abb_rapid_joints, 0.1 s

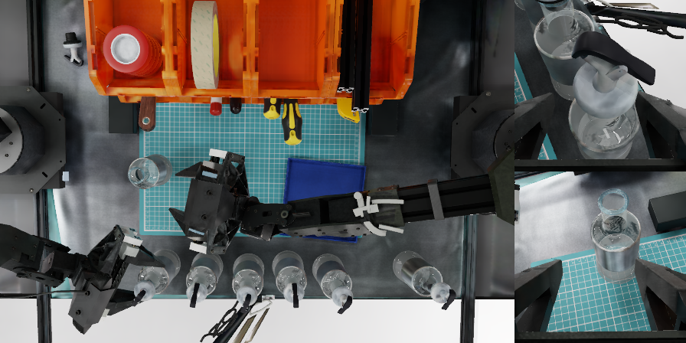R joints 14 21 4 -60 20 78, -81 125 184, 11 83 -55, 98 -19 -10, 51. L joints -52 -9 57 115 24 -132, -241 185 128, -35 -74 -57, -90 44 -2, 56. Camera -1 4 866, -7 0 -100, 1 -100 0
T_ROB_R: MoveAbsJ [13.5,21.4,3.8,-60.1,20.2,77.5], vmax, fine, tool0;
T_ROB_R: g_MoveTo 51.1;
T_ROB_L: MoveAbsJ [-51.9,-9.2,56.9,115.2,23.5,-132.0], vmax, fine, tool0;
T_ROB_L: g_MoveTo 56.0;

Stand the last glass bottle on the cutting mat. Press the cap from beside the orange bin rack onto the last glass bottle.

T_ROB_R: MoveAbsJ [16.0,27.1,-1.5,-69.0,28.9,85.7], vmax, fine, tool0;
T_ROB_R: g_MoveTo 52.3;
T_ROB_L: MoveAbsJ [-55.9,-17.3,60.2,100.8,24.3,-119.3], vmax, fine, tool0;
